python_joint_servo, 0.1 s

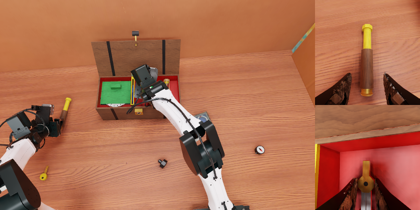R joints 27 131 110 -37 8 34, 524 -17 106, 55 10 -83, -11 -97 -19, 22. L joints 25 108 59 -3 24 28, 433 382 65, 69 -13 -71, -18 -98 0, 50. Camera 62 -36 909, 43 -3 -90, -9 -100 -1
right.servo_j([0.471, 2.280, 1.912, -0.638, 0.147, 0.585])
right.gripper.move(0.022)
left.servo_j([0.444, 1.880, 1.031, -0.056, 0.423, 0.483])
left.gripper.move(0.050)

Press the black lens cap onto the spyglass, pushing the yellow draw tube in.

right.servo_j([0.487, 2.221, 1.828, -0.637, 0.164, 0.592])
right.gripper.move(0.000)
